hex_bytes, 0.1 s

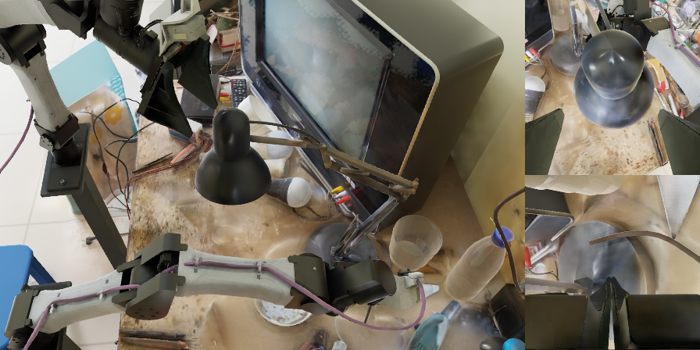R 195 883 418, 57 61 54, 9 61 -79, 0. L -99 540 529, 81 41 -42, -35 -24 -91, 87. Camera 944, 0 80 60, 100 0 0

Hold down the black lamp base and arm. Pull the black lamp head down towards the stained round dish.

7FB80A7FD7FE7FA807FFF807803802800800800000
